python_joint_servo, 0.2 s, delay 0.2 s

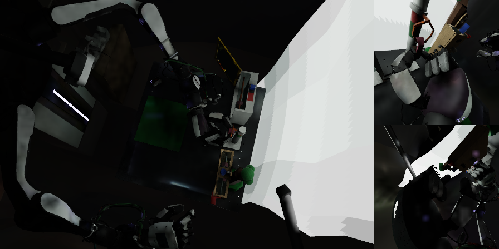R joints -66 -58 92 18 85 -11, 529 -291 185, 34 87 -35, -75 3 -66, 26, tips 19 98 73, 20 47 77, 16 74 8, 35 72 0, 51 73 -14. L joints 33 -89 96 42 -35 130, 610 16 97, 91 2 -42, 2 -100 -1, 22, tips 33 -93 68, 30 -43 69, 21 -72 11, 36 -69 -3, 50 -67 -14. Camera 531 -268 1162, -7 25 -97, 97 26 0
right.servo_j([-1.149, -1.018, 1.613, 0.306, 1.492, -0.188])
right.gripper.move(0.026)
right.move_thumb(0.019, 0.098, 0.073)
right.move_index(0.020, 0.047, 0.077)
right.move_middle(0.016, 0.074, 0.008)
right.move_ring(0.035, 0.072, 0.000)
right.move_little(0.051, 0.073, -0.014)
left.servo_j([0.579, -1.555, 1.680, 0.731, -0.608, 2.266])
left.gripper.move(0.022)
left.move_thumb(0.033, -0.093, 0.068)
left.move_index(0.030, -0.043, 0.069)
left.move_middle(0.021, -0.072, 0.011)
left.move_ring(0.036, -0.069, -0.003)
left.move_little(0.050, -0.067, -0.014)

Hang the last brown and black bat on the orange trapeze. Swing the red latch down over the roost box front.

right.servo_j([-1.152, -1.023, 1.617, 0.303, 1.493, -0.186])
right.gripper.move(0.032)
right.move_little(0.052, 0.073, -0.014)
left.servo_j([0.603, -1.588, 1.728, 0.727, -0.642, 2.265])
left.gripper.move(0.000)
